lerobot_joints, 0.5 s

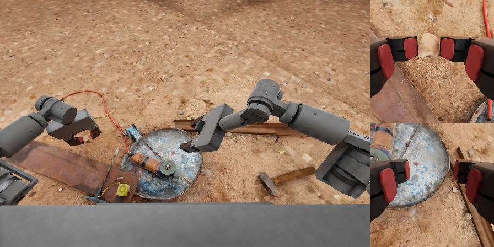R joints 152 -85 16 72 -131 62 -4, 604 -23 212, 38 38 -85, 88 -42 21, 106. L joints -121 -75 123 -56 -14 66 -53, 689 561 68, 28 15 -95, 48 -88 0, 21. Torso joints 25. Base. Camera 139 0 951, 59 0 -80, 0 -100 0
{"right_j1.pos": 151.5, "right_j2.pos": -85.0, "right_j3.pos": 16.3, "right_j4.pos": 71.8, "right_j5.pos": -130.9, "right_j6.pos": 62.1, "right_j7.pos": -4.0, "right_grip.pos": 100, "left_j1.pos": -121.2, "left_j2.pos": -74.6, "left_j3.pos": 122.6, "left_j4.pos": -56.1, "left_j5.pos": -14.0, "left_j6.pos": 66.0, "left_j7.pos": -53.0, "left_grip.pos": 20, "t1.pos": 25.2, "forward.pos": 0.0, "left.pos": 0.0, "turn_left.pos": 0.0}

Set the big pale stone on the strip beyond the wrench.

{"right_j1.pos": 151.5, "right_j2.pos": -85.0, "right_j3.pos": 16.3, "right_j4.pos": 71.8, "right_j5.pos": -130.9, "right_j6.pos": 62.1, "right_j7.pos": -4.0, "right_grip.pos": 100, "left_j1.pos": -118.0, "left_j2.pos": -71.9, "left_j3.pos": 121.9, "left_j4.pos": -66.1, "left_j5.pos": -14.1, "left_j6.pos": 71.9, "left_j7.pos": -54.4, "left_grip.pos": 11, "t1.pos": 25.2, "forward.pos": 0.0, "left.pos": 0.0, "turn_left.pos": 0.0}
